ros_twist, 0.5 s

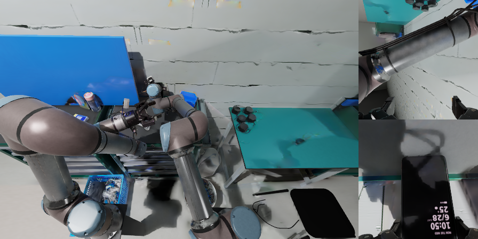R 901 145 107, 80 3 -60, -5 100 0, 78. L 454 71 355, 44 -89 12, 90 45 0, 87. Camera -53 -34 904, 62 0 -78, 3 -100 2

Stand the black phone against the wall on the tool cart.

right_twist: {linear: {x: -0.066, y: -0.005, z: 0.055}, angular: {x: 0.01, y: -0.01, z: 0.00}}
right_gripper: {position: 0.088}
left_twist: {linear: {x: 0.000, y: 0.000, z: 0.000}, angular: {x: 0.00, y: 0.00, z: 0.00}}
left_gripper: {position: 0.088}
